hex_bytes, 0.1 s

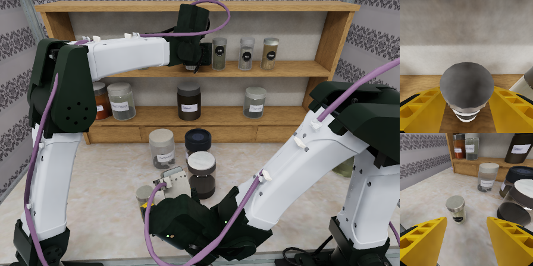R -81 428 349, -51 33 80, 85 5 52, 66. L -23 203 739, 1 27 96, 100 0 -1, 61. Camera 530, 0 57 82, 100 0 0

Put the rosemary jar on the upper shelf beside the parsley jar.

72B81E84A7E87AF77C498800800800800800800557
